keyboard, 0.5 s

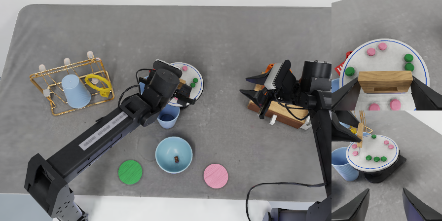R 213 747 372, -75 50 44, 51 0 86, 39. L 9 786 405, 33 66 68, 90 -1 -44, 58. Camera 976, -2 93 37, 100 2 0

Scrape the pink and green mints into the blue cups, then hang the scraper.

L> a9 f13 s18 i1 x41
